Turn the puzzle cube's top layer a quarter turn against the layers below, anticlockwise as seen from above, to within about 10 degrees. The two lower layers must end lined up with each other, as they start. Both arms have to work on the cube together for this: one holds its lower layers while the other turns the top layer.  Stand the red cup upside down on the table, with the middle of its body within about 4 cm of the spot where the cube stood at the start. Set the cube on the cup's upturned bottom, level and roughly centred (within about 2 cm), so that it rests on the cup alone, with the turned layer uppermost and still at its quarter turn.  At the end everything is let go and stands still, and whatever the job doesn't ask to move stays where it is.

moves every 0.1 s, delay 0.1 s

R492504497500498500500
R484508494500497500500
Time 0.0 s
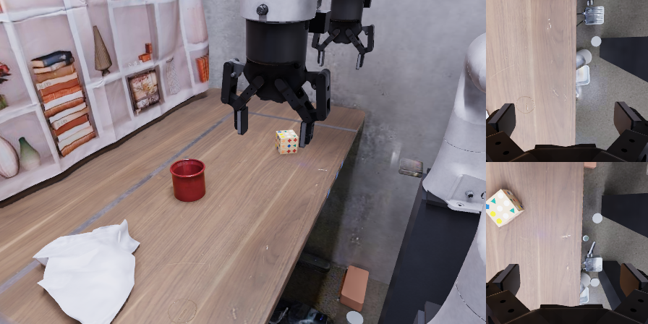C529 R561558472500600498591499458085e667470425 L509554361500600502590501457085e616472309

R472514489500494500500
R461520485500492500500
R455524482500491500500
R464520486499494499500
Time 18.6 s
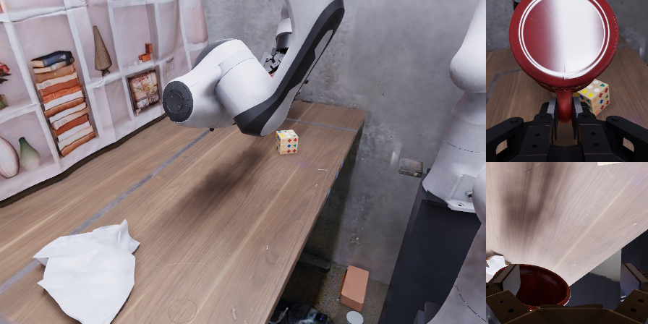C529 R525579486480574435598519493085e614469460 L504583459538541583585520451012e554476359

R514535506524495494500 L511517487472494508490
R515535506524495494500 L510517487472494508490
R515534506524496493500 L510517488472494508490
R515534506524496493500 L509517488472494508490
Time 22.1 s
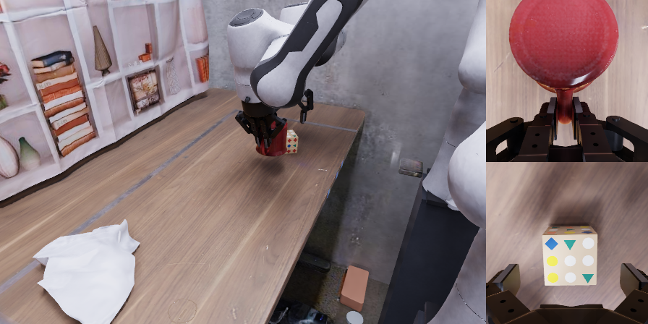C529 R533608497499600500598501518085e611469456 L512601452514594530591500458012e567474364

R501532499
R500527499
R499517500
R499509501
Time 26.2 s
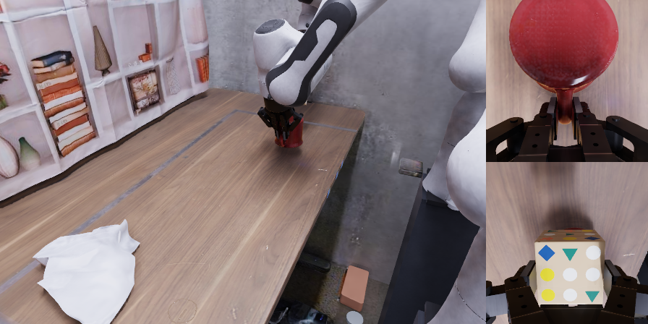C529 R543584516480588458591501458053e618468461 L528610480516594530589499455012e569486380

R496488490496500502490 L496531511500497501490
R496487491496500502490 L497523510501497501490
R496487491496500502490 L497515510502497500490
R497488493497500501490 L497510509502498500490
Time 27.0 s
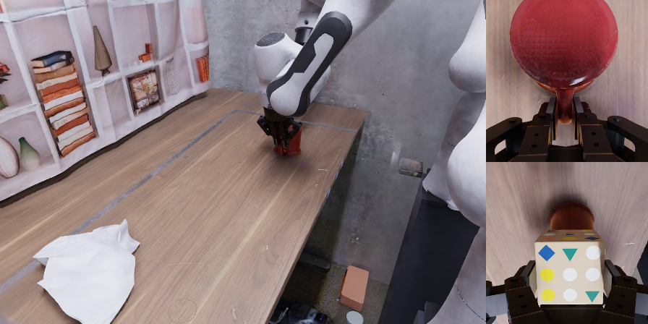C529 R541581514479586454591500458053e618468461 L527616482515594530590499457019e568490384

R502499499 L499508503501500501532
R502500499 L499507501500500501522
R502501499 L500505500500500500513
R502501498
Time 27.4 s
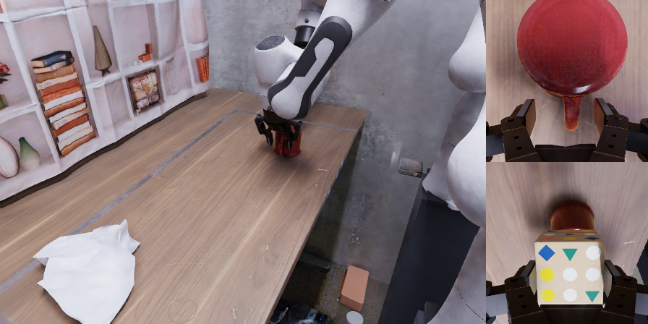C529 R541580514478586454590500457053e619468460 L527618483514594531591500458053e568492385

R502502498
R502501499 L500498499
L500498499
L501498499
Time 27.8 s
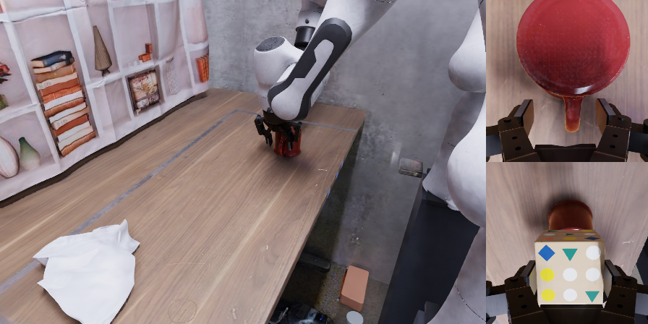C529 R542581514479586454590500457053e619468460 L527619483514594531591500458055e568492386

L501498498
L501498498
L501498498
L501489499503500499500
L501480499505500497500
L501466499510500495530
L502455498514500493530
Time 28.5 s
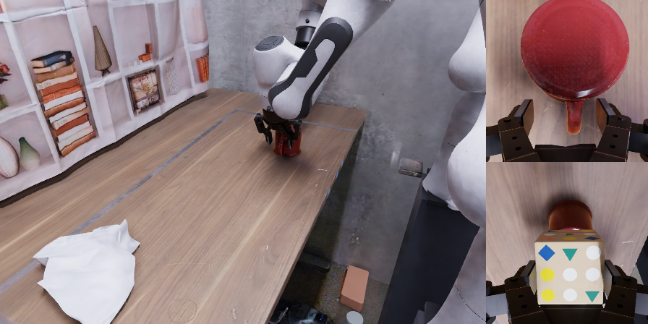C529 R542580514479586454590500457053e619468460 L527617484515593534591500458057e567491385

L503452495514501493527
L507452499517501492517
L513453506519501491508
L515466505514501492500
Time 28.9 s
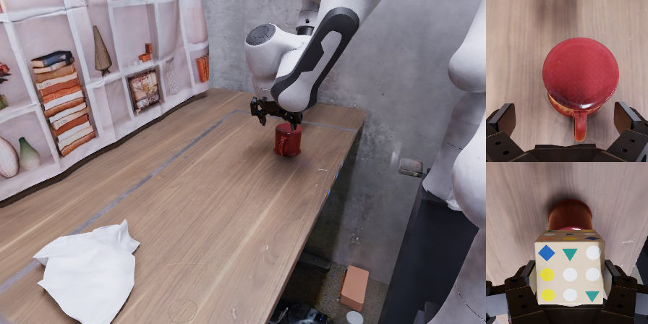C529 R542580514479586454590500457053e619468460 L526604487521584549591501459085e564486379

L517469509515502491500
L519470513516502490500
L516475511514502492500
L514475511513502492500
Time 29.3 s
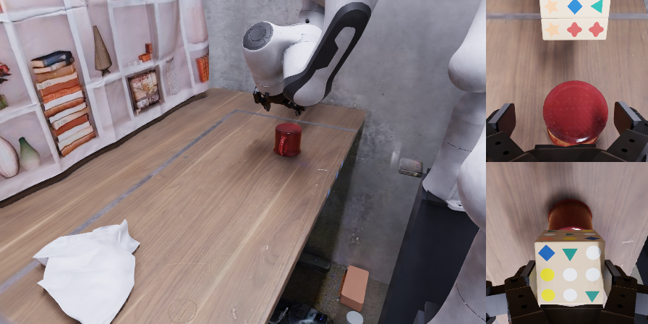C529 R542580514479586454590500457053e619468460 L530594492527573563591501459085e562483374

L512475512513502493500
L511476512512502493500
L509478512511502494500
L507483509509502495500
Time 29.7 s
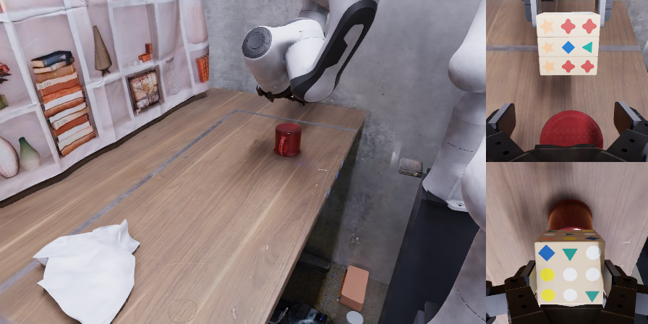C529 R542580514478586454590500457053e619468460 L532588496531563571591501459085e561482373

L506485508507502496500
L506487506506502496500
L506487506506502496500
L506488506506501496500
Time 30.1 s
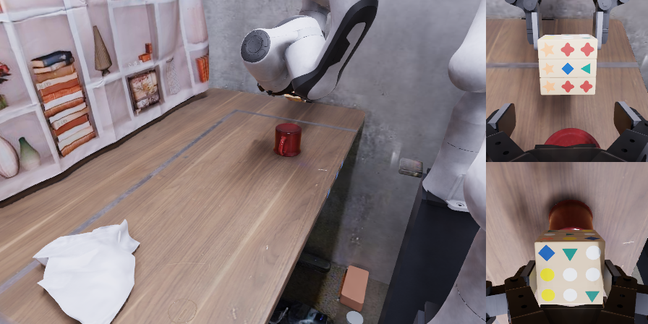C529 R542581514478586454590500457053e619468460 L534585498533557575591501459085e560482372

L506488506506501496500
L506488506506501497500
L505491504504502497500
L503493502503502498500
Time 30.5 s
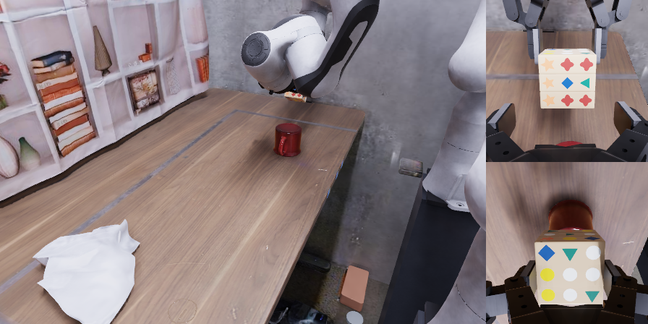C529 R542581514478586454590500457053e619468460 L535583500534553578591501459085e560482372

L502495501502502498500
L502496500
L503496500
L503496500
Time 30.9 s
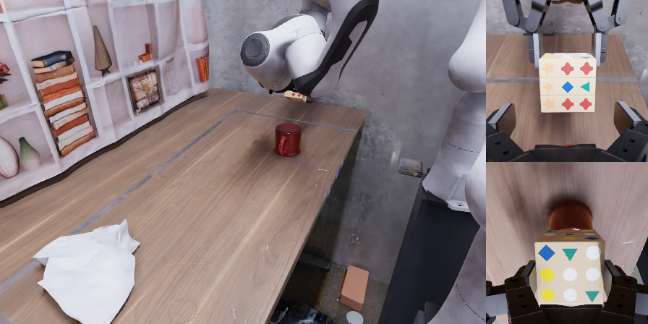C529 R542581514478586454590500457053e619468460 L535582501535552578591500459085e560482372

L502497500
L501498500
hold
hold
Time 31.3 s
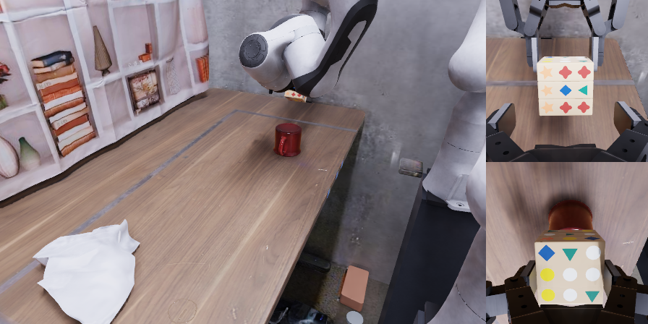C529 R542581514479586454590500457053e619468460 L535581501537550578591500458085e559482372

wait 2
L505506510
L509512520
L513518530
L515526537
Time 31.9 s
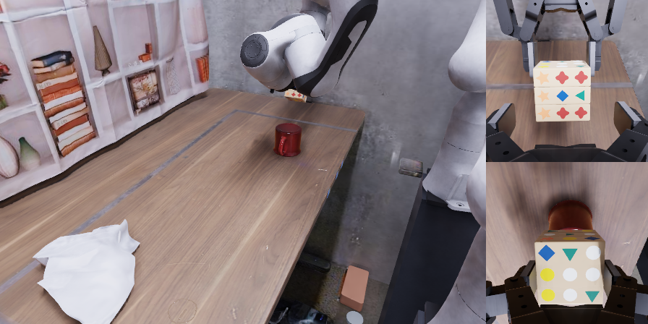C529 R542581514479586455590500457053e619468460 L537581502538549578590500457085e559483373

L511528535
L508526532499498502500
L502520523499497502500
L498514516499497502500
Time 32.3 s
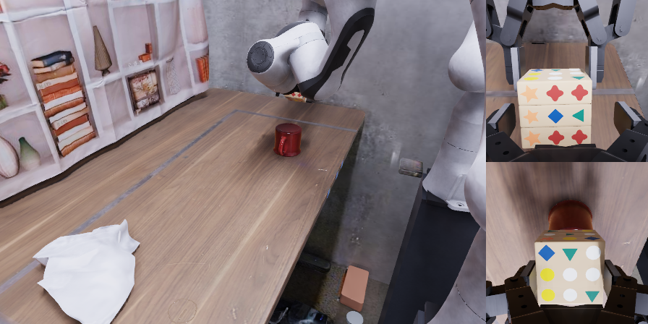C529 R542581514479586455590500457053e619468460 L542586510539549578590499456085e558487378

L496510510499497502500
L496507507499498502500
L497507506499498502460
L497508505498498502460
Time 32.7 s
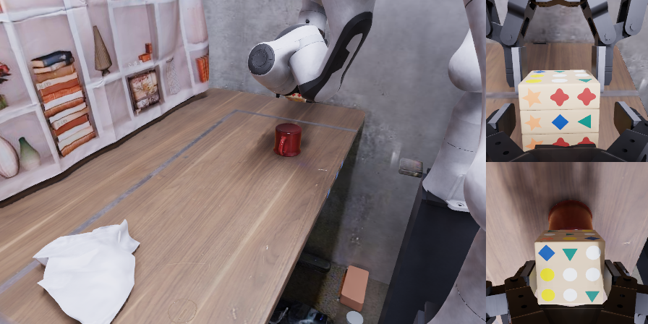C529 R542581514479586455590500457053e619468460 L542587512539549578590499456083e558489380

L498508505498498502460
L500506504499499501460
L500503503499499500460
L500501501500500500460
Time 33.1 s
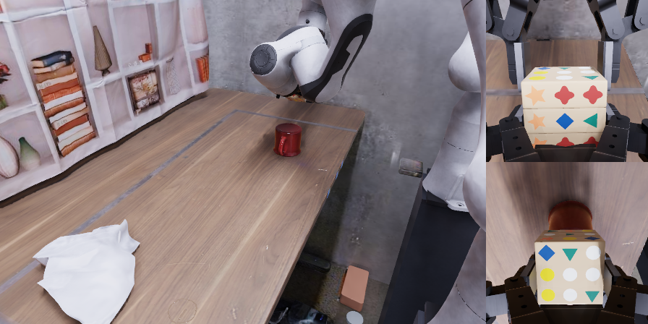C529 R542581514479587455590500457053e619468460 L541588513537550578591500458053e558490381

R498500498 L499501500500500500460
R498499498 L499500499500500500460
R498499498 L499500499
R498499498
R499499498
R499499498
R499499498502489506490
R499499498505479511490
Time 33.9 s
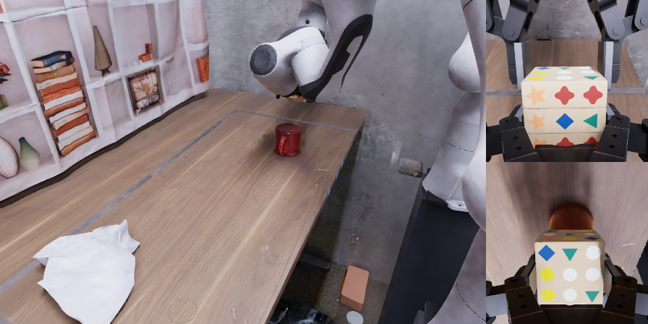C529 R542581514479587455591501458053e619468460 L541589513537550578591500458053e558490381

R500499498508464519490
R500499498511454525490
R500499498513445529490
R500499498514440531490
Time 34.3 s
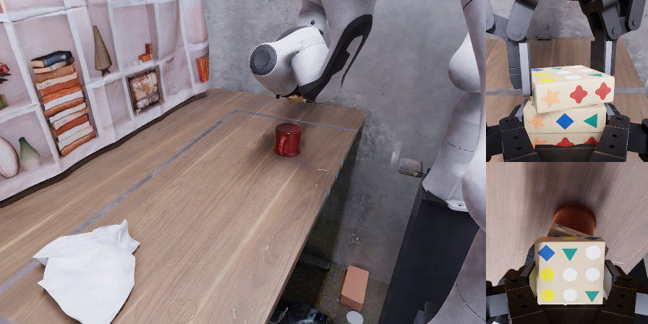C529 R542581515479587455598521494053e619468460 L541589513536550578591500458053e558490381

R500499498514439532490
R500499498515438533490
R500499498513443530490
R500498498512449527490
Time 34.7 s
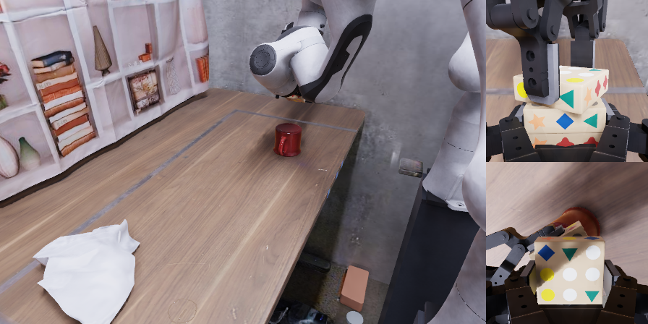C529 R541581515479586454571546554053e619468460 L541589513536550579591500458053e558490381

R500498498508466518490 L502500500
R500498498504481510490 L502500500
R500498498502491505490 L502500500
R500498498500496503490 L502500500
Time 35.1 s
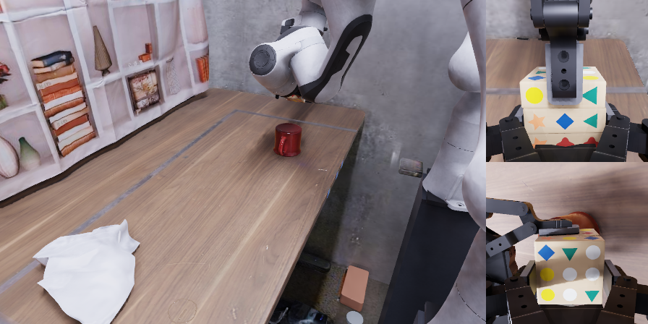C529 R541582515479587454540550577053e619468460 L541589513536550579591500458053e558490381

R500498498 L503500500500500500532
R500498498 L503500500500500500532
R500498498 L503500500500500500532
R501498499 L502499500500500500524
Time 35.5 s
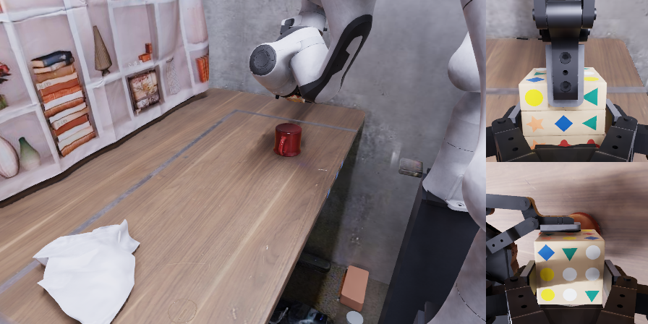C529 R541582515479586454536550578053e619468460 L541589513536550578591500458067e558490381

R503498501 L501499500500500500514
R503498502
R503498501
R501498500
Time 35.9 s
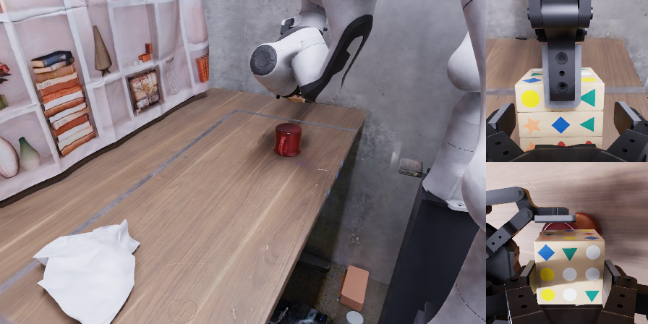C529 R541581515479586454536551578053e619468460 L541589513536550578591500458085e558490381

hold
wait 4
L497495493
L493490487
L488484474
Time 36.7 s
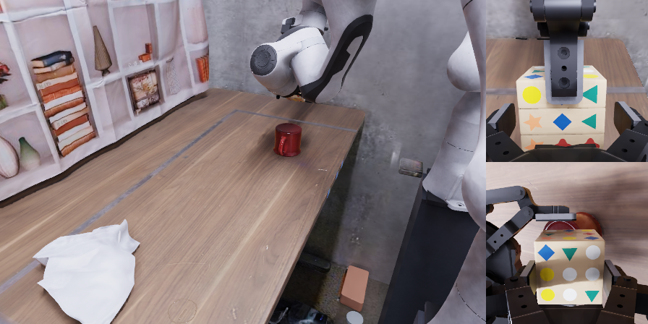C529 R541581515478586454536551578053e619468460 L541589513536550578591500458085e558490381

L484479462
L484477455
L485480448
L486484443500503499500
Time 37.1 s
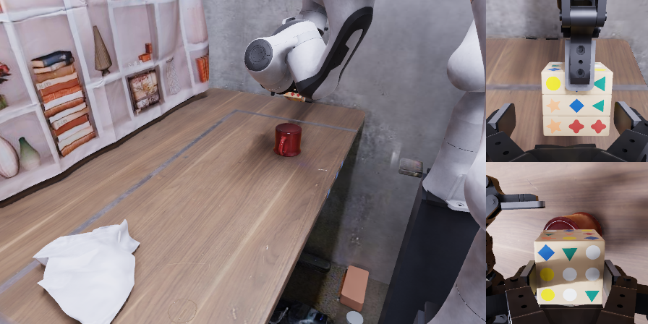C529 R541581515478586454536551578053e619468460 L535584507534550580592501461085e558486376

L488489441499504499500
R499502497502500499490 L488493440499504499500
R498503495504500498490 L489495440499504499500
R498505493506500497490 L490496441499505500500
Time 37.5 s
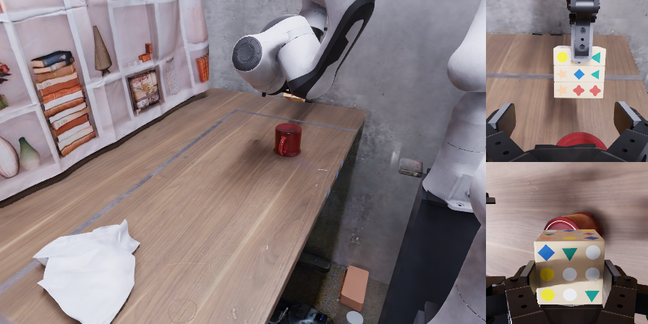C529 R541581514479586454536551578053e619468460 L528581495533550580592500462085e558480369

R496508488510501495490 L490496440499505500500
R496511485515501493490 L490496440500505500500
R495513482517501491490 L491496441500504499500
R494515476521501490490 L492496443500504499500
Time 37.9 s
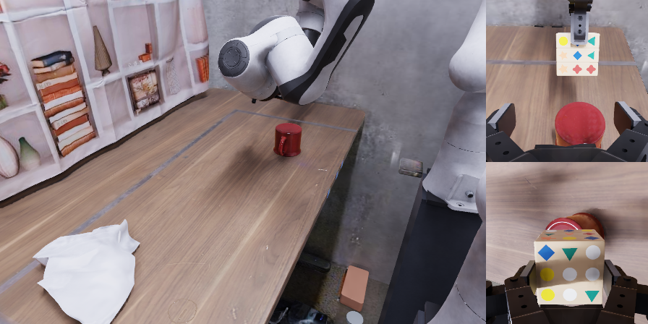C529 R539582511482589459537545581053e619467457 L522581481533550580592501461085e558476362

R493515474523501490490 L494496448499504499500
R495512480520501492490 L500496459499505499500
R496510482518502493490 L505496472500505499500
R498509488517502494490 L510497482500505499500
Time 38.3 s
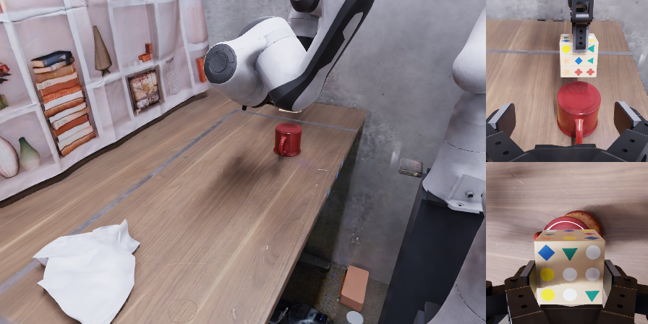C529 R536586502490596474539528588053e620465451 L517580470533550580592500462085e558473356

R498508491516502495490 L511499487500505500500
R497508492514501496490 L511500488500504500500
R497506494512501497490 L510500489499504500500
R496505496511501498490 L510500489499504499500
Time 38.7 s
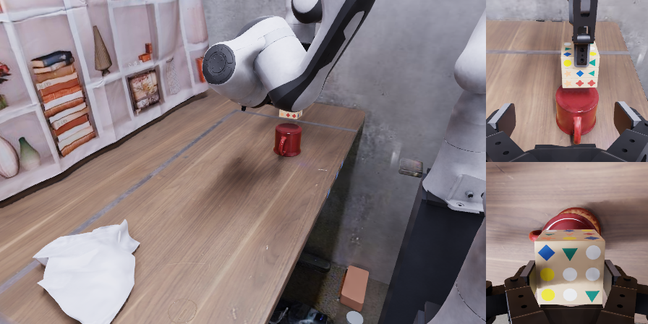C529 R535589498496599485541515590053e621465447 L517580469534550580592501461085e559473355

R496504497510501498490 L508499490500503499500
R496504496510501498490 L505498492
R495504495510501498490 L501499495
R495503496510501499490 L500499497
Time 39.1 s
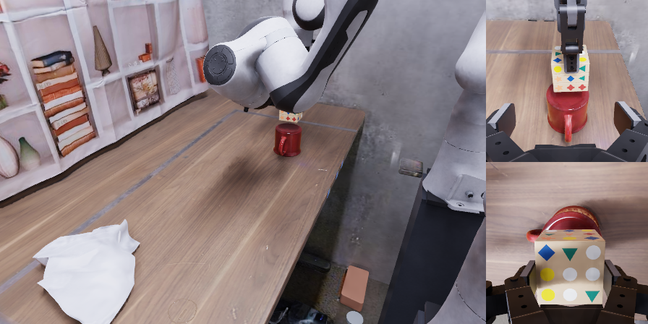C529 R535590496499600492542508591053e621465446 L519580466536550579591500458085e559472354

R495502498508501500490
R496501500506501501490
R497500502505501501490 L499501502
R497500503505500501490 L499501502
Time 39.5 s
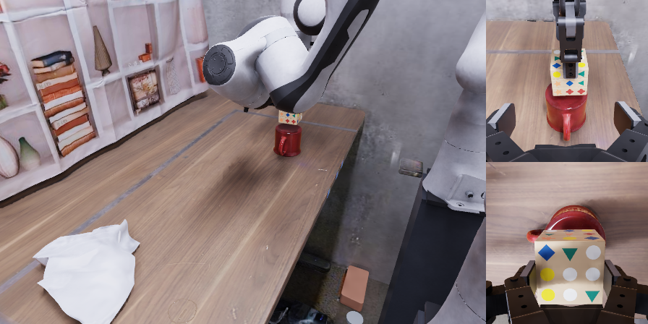C529 R534591494501600495542504591053e620465445 L519579466536550579591500458085e560472353

R497500503505500501490 L499501502
R497500502504500501490 L499501502
L499501502
L499501502
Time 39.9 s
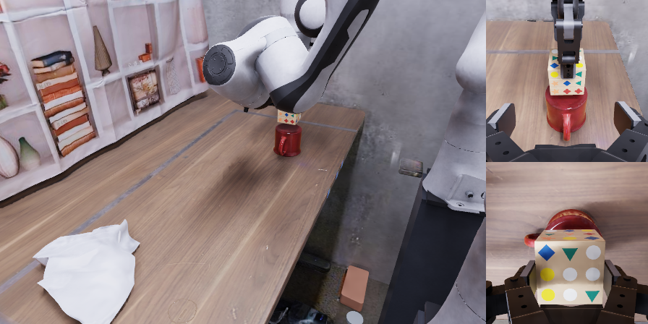C529 R534591495500600499542501591053e621465445 L519579466536550579591500458085e560472353

R501500502 L499501502
R501500502 L499501502
R501500502 L499501502
L499501502
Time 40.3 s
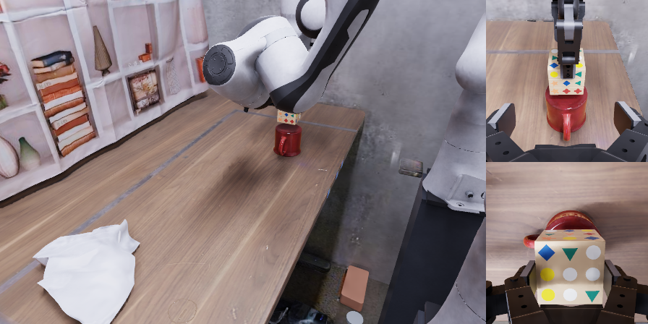C529 R534590495500600500542500591053e621465445 L519579466536550579591500458085e560472353

L499501502
L499501502
L499501502
R500506500 L499501502
R500511501 L499501502
R500517502
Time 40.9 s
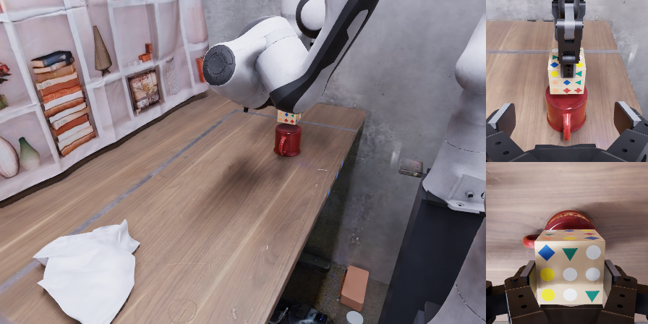C529 R534591495500600500542500591053e621465445 L519579466536550579591500458085e560472354

R500521502
R498521502
R497520501
R496515501
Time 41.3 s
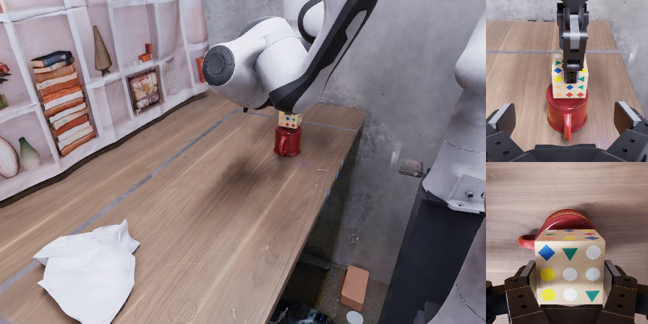C529 R535594495500600501542500591053e620465446 L519580466537550579591500458085e559472354

R496510501
R497507501
R497505502
R497505502499501500532
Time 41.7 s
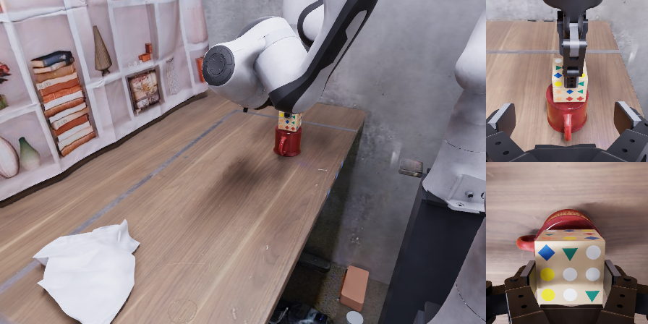C529 R535596495500600500541500591053e618465447 L519580466537550579591500458085e559472354

R497505502499501500532
R497505501499501500532
R497504501499501500524
R497503501499500500515
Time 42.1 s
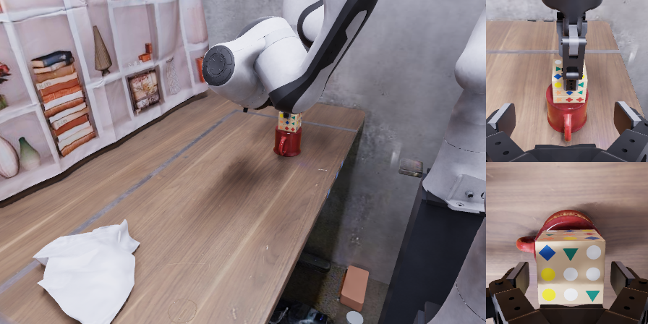C529 R535597495500600500542500591074e618465448 L519580466537550579591500458085e559472354

R497501502499500500506
R498500502
hold
hold
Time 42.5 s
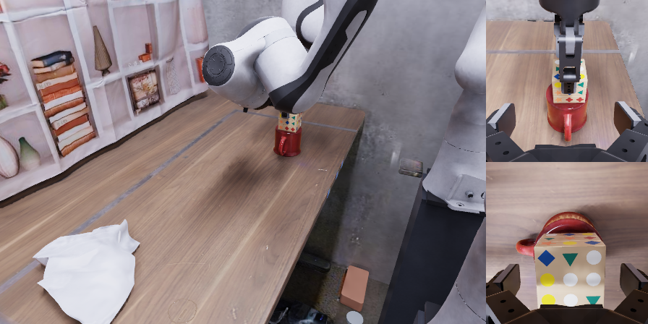C529 R534598496500600499543501590085e617466449 L519580466537550579591500458085e559472354

hold
R501499498
R501499498
R501499498
R501490498
R501481498
R501459498
R503438497
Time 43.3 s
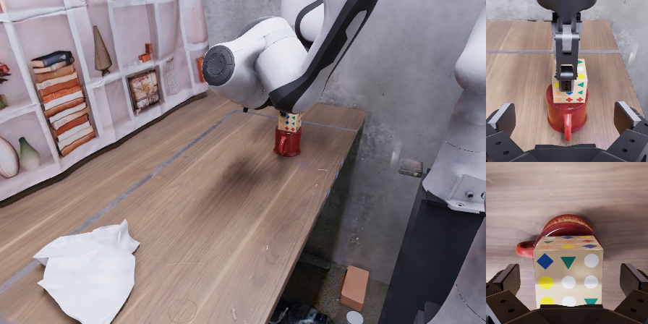C529 R533596497499600500542501591085e618466448 L519580466537550579591500458085e559472354

R504432496
R505433495
R506454493
R506474492
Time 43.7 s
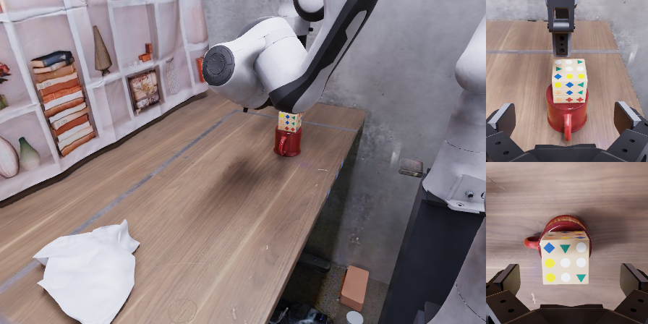C529 R532579498499600501542500591085e624464442 L519580466537550579591500458085e559472354

R506490492
R506498492
R505500493
R505500493
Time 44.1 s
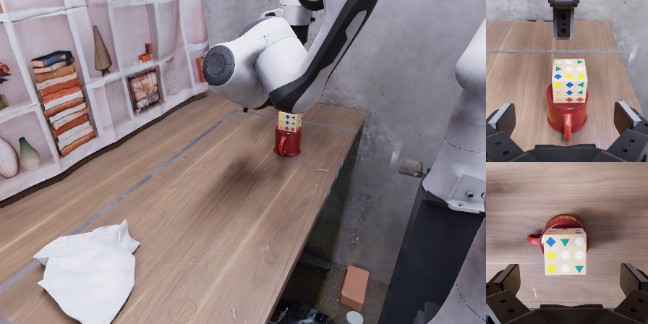C529 R533575497499600501542499591085e626463439 L519580466537550579591500458085e559472354

R504499494
R503499496
R503499497
R502498499
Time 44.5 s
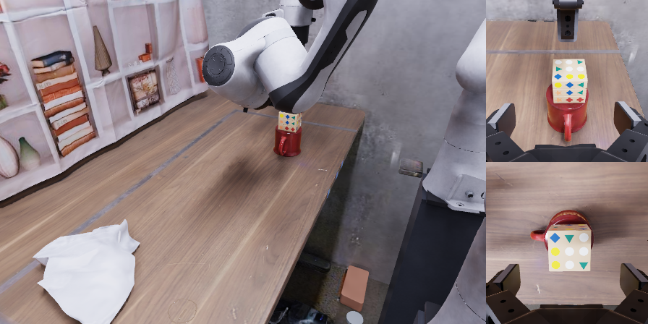C529 R533575496500600499542501591085e627463439 L519580466536550579591500458085e559472354

R502498499
R502499500
hold
hold
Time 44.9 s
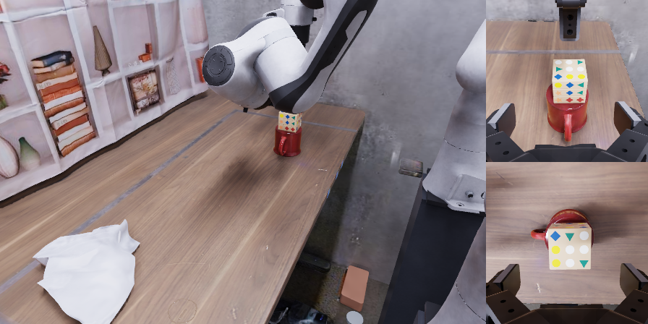C529 R534575496500600499542501591085e627463438 L519580466536550579591500458085e559472354

hold
hold
hold
hold
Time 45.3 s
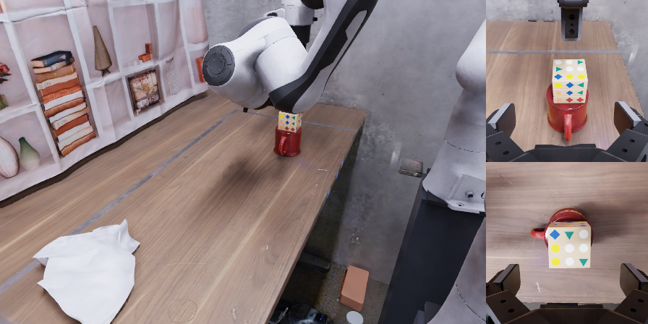C529 R534575496500600499542501591085e627463438 L519580466536550579591500458085e559472354

hold
hold
hold
hold
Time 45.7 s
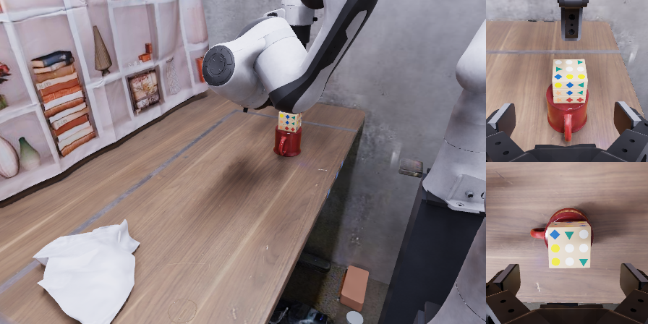C529 R534575496500600499542501591085e627463438 L519580466536550579591500458085e559472354

hold
hold
hold
hold
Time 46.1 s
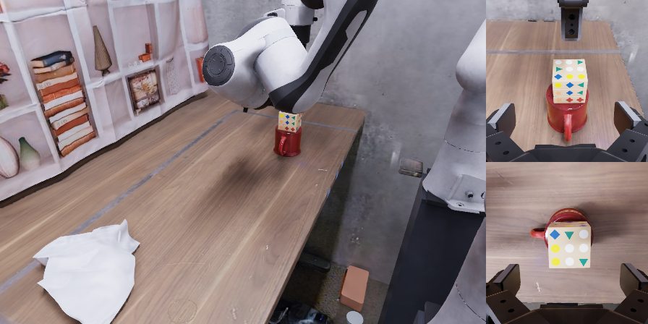C529 R534575496500600499542501591085e627463438 L519580466536550579591500458085e559472354

done
